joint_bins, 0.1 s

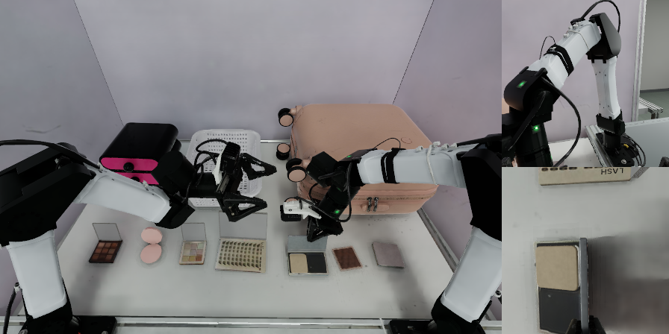R joints 37 102 66 -49 -22 -49, 224 -157 82, -17 35 -92, 98 -2 -19, 4. L joints -49 109 53 79 53 -19, 195 -27 309, -24 -94 24, -97 24 -1, 91. Camera -166 0 682, 75 1 -67, 1 -100 0

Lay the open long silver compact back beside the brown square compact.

128 129 127 129 128 128 0 128 128 129 129 130 127 255
